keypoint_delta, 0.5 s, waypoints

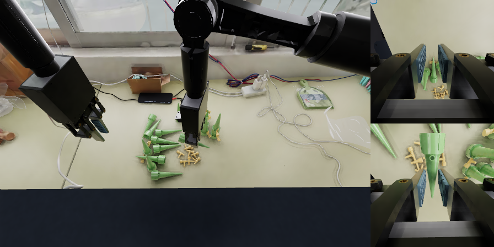R 33 448 245, 6 100 -2, 30 0 95, 19. L -232 377 229, 0 100 0, 14 0 99, 18. Base. Head 0 56. Camera 543, 0 82 57, 100 0 0

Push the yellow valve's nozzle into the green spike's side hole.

R607498453503500507500499498 L604502513502500505500500496 B500500499 E500500
